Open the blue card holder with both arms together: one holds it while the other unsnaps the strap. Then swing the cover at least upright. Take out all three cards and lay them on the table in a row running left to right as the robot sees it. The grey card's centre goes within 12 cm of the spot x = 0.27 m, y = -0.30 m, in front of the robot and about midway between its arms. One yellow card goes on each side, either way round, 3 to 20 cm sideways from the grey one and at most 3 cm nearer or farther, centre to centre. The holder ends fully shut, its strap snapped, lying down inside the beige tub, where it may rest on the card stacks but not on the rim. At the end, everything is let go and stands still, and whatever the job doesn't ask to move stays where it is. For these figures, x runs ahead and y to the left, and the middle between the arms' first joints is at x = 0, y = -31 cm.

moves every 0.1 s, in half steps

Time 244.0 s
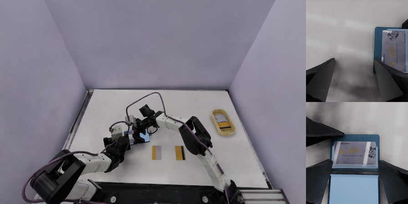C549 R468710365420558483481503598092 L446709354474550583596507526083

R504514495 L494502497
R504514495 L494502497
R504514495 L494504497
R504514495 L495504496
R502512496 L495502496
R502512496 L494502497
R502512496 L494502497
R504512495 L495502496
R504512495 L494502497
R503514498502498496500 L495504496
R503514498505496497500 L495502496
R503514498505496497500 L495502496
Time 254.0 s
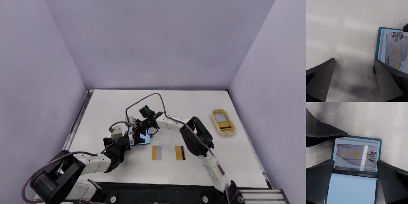C549 R468709364421559484480501598085 L447710354474550583596507526083

R500510500497500499500 L496502498
R499512498 L496502498
R499514498 L496502498
R499514498496500498500 L496502498
R499514498 L496502498
R499514498 L496502498
R500514500 L496502498
R500514500 L496502498
R500512500 L496502498
R499512498 L496502498
R501512497 L496502498
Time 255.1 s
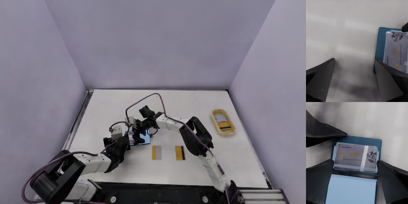C549 R468710364421559483480501598086 L447710354474550583596507526083

R503510498 L496502498
R504510500 L496502498
R504510500 L496502498
R504510500 L496502498
R506510499 L496502498
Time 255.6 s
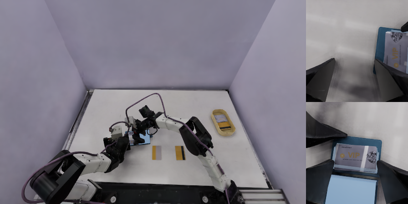C549 R468710364421558483479501598086 L447709354474550583596507526083

R506510499 L496502498
R506510499 L496502498
R505508497 L496502498
R506508499 L496502498
R503508498498500497495 L496502498
R502506499499500498495 L496502498
R502506499499500498495 L496502498
R502506499499500498506 L496502498
R503506501 L496502498
R502506499 L496502498
R502506499 L496502498
R502506499 L496502498
R502506499 L496502498
R503506501 L496502498
R502506499 L496502498
R502506499 L496502498
R502506499 L496502498
R502506499 L496502498
R503506501 L496502498
R502506499 L496502498
R502506499 L496502498
R502506499 L496502498
R502506499 L496504498
R501494502502500499500 L496502498
R498482504504500502500 L496502498
R498482504 L496502498
R499482503 L496502498
R499484503 L496502498
R498484504 L496502498
R498484504 L496502498
R499484503 L496502498
R499484503 L496502498
R499484503 L496502498
R498484501 L496502498
R498484501 L496502498
R498484501 L496502498
R499486503 L496502498
R498486501 L496502498
R498486501 L496502498
R498486501 L496502498
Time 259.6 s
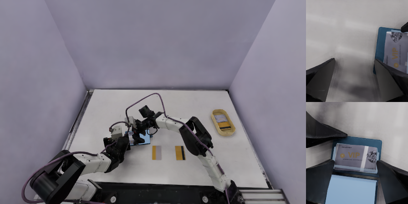C549 R468710364421559483479501598085 L447709354474550583596507526083

R498488501 L496502498
R498488501 L496502498
R498490501 L496502498
R498490501 L496504498
R498490501 L496502498
R498490501 L496502498
R498490501 L496502498
R497490499 L496502498
R497490499 L496502498
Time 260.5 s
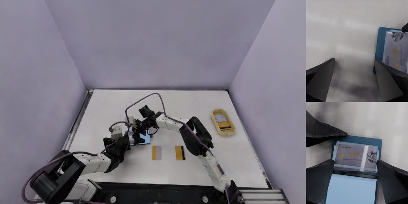C549 R468710364421559483480501598085 L447709354474550583596507526083

R497490499 L496502498
R496492500 L496502498
R494492501 L496502498
R492496502 L496502498
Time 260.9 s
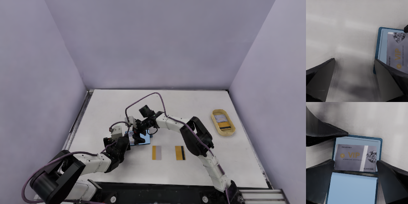C549 R469709363422560483480502598085 L447709354474550583596507526083

R493496504 L496502498
R492496502 L496502498
R499496503 L496502498
R505494504 L496502498
R509492504 L496502498
R514490504 L496502498
R521490504 L496502498
